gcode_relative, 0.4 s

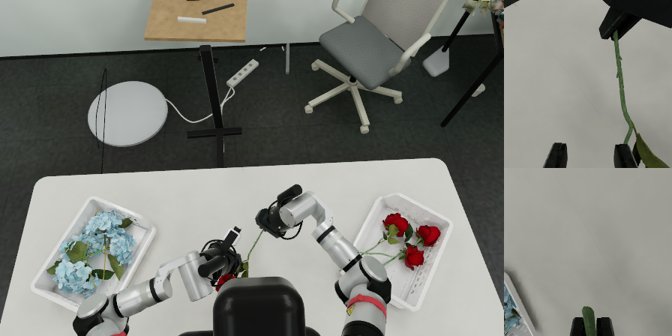R 444 -72 181, 7 42 -90, -48 -78 -40, 5. L 344 46 229, 42 -38 -82, -61 -79 5, 35. Camera 44 -10 1417, 46 -2 -89, -4 -100 0

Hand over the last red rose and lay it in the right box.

T1 G91 G1 X-2.0 Y-61.5 Z10.4 A-11.3 B-5.0 C22.0 S0.0
T2 G91 G1 X0.0 Y0.0 Z0.0 A0.0 B0.0 C0.0 S36.2
